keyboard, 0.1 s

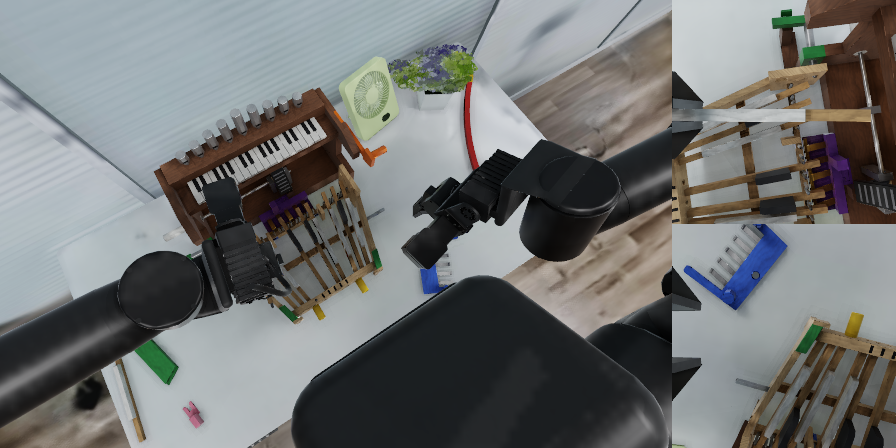R 175 651 220, -15 98 13, -71 -20 67, 36. L -136 639 117, -11 99 12, 92 6 38, 9. Camera 848, 0 95 31, 100 0 0

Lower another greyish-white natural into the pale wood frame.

R> d10 f5 w5 i1 e4 j1 z2 L> d9 f10 w6 k1 q3 l2 x9
